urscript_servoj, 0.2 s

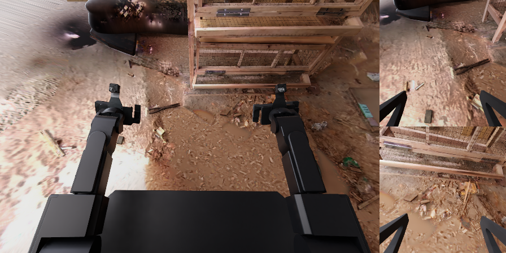R joints -6 9 0 -85 1 0 34, 607 -282 253, 83 -12 -54, -2 -98 18, 99. L joints 5 -9 0 86 1 -1 -35, 601 273 250, 83 8 -56, -1 -99 -15, 99. Torso joints 320. Base. Camera 219 24 769, 50 0 -87, 1 -100 1
servoj([-0.1027, 0.1621, 0.0026, -1.4833, 0.0198, -0.0056, 0.6007]) # right
rq_move(1) # right
servoj([0.0873, -0.1647, -0.0035, 1.4998, 0.0170, -0.0183, -0.6127]) # left
rq_move(2) # left
set_torso([0.320])
set_base([0.000, 0.000, 0.0000])

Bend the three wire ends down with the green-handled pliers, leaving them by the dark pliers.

rq_move(2) # right
set_base([0.010, -0.004, 0.0112])
